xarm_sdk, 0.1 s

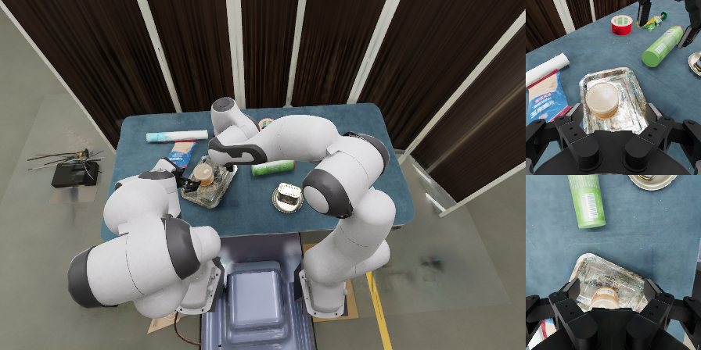R 411 134 193, 0 0 -100, -100 -5 0, 85. L 342 292 175, 58 -42 -70, -59 -81 -1, 85. Camera -185 11 1161, 48 -1 -88, 3 -100 2
right.set_servo_cartesian([411.4, 134.4, 193.1, 179.9, 0.2, -86.9])
right.set_gripper_position(850)
left.set_servo_cartesian([342.1, 292.3, 174.7, -179.2, -45.6, -36.6])
left.set_gripper_position(850)

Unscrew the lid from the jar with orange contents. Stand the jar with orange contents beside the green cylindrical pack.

right.set_servo_cartesian([421.7, 175.8, 171.1, 179.3, -0.3, -86.8])
left.set_servo_cartesian([341.8, 295.6, 150.6, -180.3, -50.0, -32.3])
